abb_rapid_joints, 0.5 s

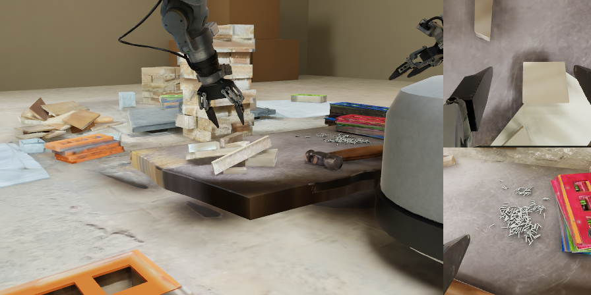R joints -115 72 27 123 11 -15 3, 292 -209 183, 79 12 -60, 16 -99 2, 101. L joints 4 -50 66 -62 -51 25 37, 508 163 74, 6 -45 -89, -85 -49 19, 70. Camera -371 772 260, 81 -54 -23, -55 -83 -1
T_ROB_R: MoveAbsJ [-114.8,71.6,26.6,122.8,11.1,-14.9,3.4], vmax, fine, tool0;
T_ROB_R: g_MoveTo 101.4;
T_ROB_L: MoveAbsJ [4.1,-50.3,66.1,-61.8,-50.5,25.5,36.9], vmax, fine, tool0;
T_ROB_L: g_MoveTo 69.7;

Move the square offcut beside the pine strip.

T_ROB_L: MoveAbsJ [4.1,-51.2,66.7,-60.6,-50.3,28.8,39.4], vmax, fine, tool0;
T_ROB_L: g_MoveTo 70.0;
